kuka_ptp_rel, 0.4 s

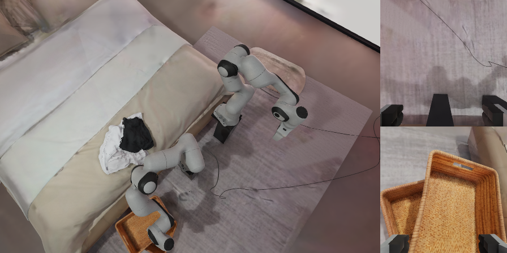R joints 62 -66 -131 -109 -102 120 130, 161 -815 399, -33 -28 -90, -94 7 32, 69. L joints 1 -38 1 -158 -1 120 44, 333 256 764, 0 -2 -100, 4 -100 2, 78. Camera 184 -469 2010, -24 26 -94, 74 67 0

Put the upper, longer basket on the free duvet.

R: PTP_REL {A1 0.47, A2 -3.72, A3 -1.53, A4 5.72, A5 -1.00, A6 0.33, A7 0.36}
R: GRIP(70.1)
